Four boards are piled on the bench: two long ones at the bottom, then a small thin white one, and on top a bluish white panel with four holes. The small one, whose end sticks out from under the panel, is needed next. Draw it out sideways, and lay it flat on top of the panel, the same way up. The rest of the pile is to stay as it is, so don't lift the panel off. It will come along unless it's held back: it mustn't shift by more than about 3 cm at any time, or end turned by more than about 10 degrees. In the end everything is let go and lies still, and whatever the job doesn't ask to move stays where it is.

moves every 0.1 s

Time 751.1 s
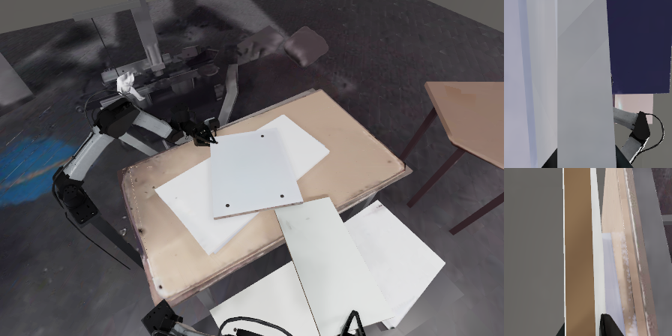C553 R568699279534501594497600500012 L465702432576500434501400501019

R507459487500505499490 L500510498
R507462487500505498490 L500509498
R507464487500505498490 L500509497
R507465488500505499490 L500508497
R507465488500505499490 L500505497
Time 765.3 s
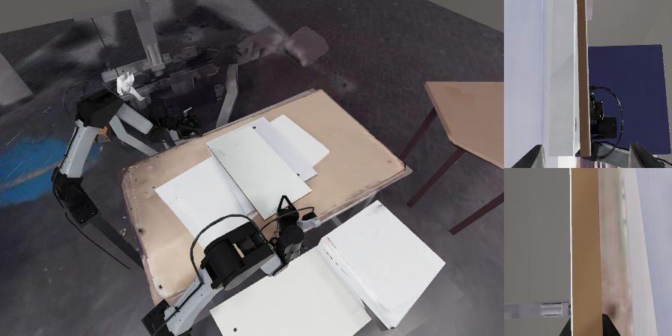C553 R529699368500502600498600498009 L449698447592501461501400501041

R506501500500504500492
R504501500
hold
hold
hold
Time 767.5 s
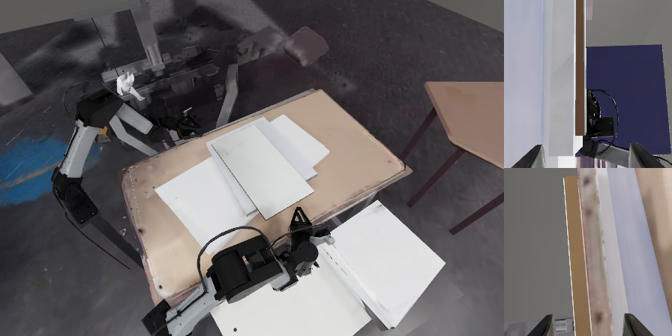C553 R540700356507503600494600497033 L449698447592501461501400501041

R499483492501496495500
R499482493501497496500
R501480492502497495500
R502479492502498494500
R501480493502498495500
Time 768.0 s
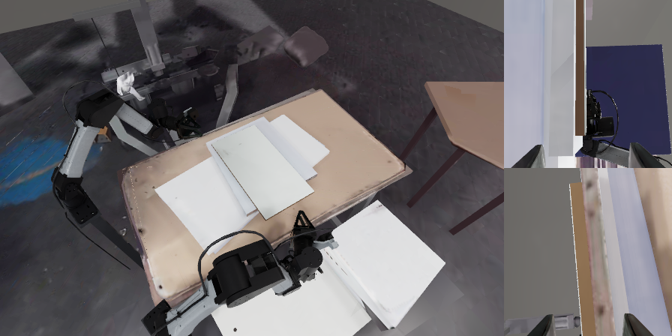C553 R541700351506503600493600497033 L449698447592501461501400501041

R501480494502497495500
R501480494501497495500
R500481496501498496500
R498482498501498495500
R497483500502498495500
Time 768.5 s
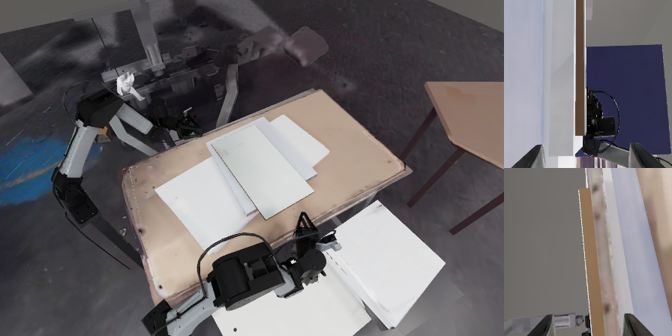C553 R542698350506503600493600497033 L449698447592501461501400501041

R497484500501498495500
R497485500501498495500
R497484500501498495500
R498487500501498496500
R498493500
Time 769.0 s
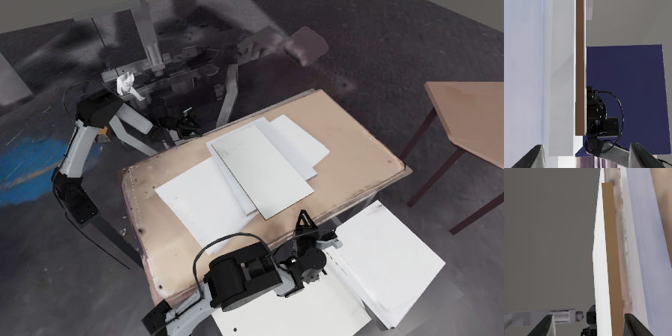C553 R542694350504502600497600498033 L449698447592501461501400501041

hold
hold
hold
hold
hold
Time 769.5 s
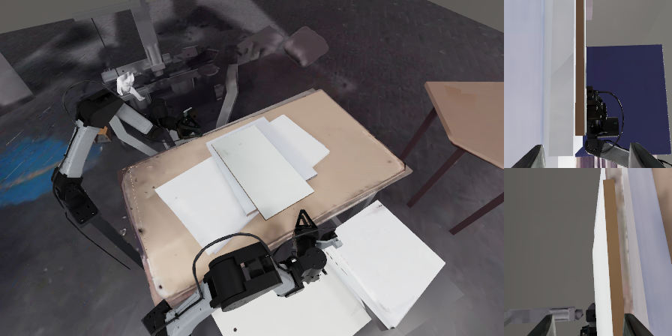C553 R542694350503502600497600498033 L449698447592501461501400501041

hold
hold
hold
hold
hold
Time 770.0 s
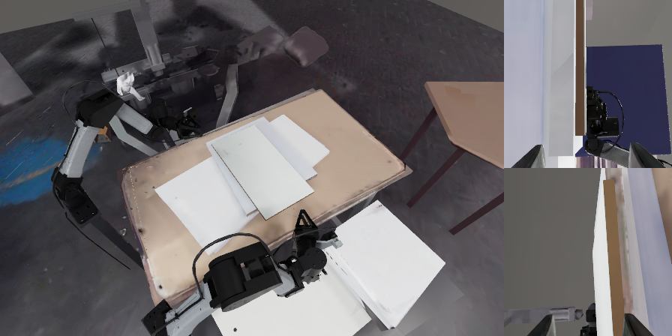C553 R542694350503502600498600498033 L449698447592501461501400501041

hold
hold
hold
hold
hold
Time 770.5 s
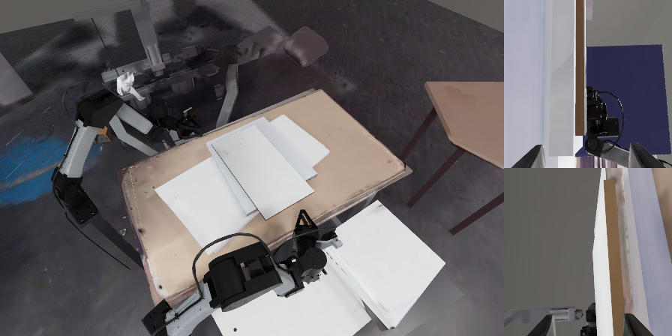C553 R542694350503502600498600498033 L449698447592501461501400501041

done
